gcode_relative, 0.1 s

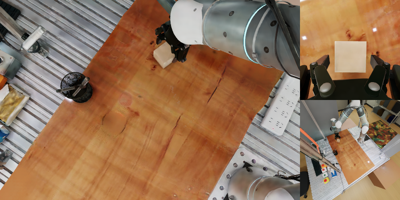R 497 -239 58, 10 32 -94, 95 -31 -1, 76. Camera 350 87 1069, 10 -15 -98, -84 -55 0

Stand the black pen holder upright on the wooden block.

G91 G1 X-0.3 Y0.2 Z6.0 A0.0 B0.0 C0.0 S76.4
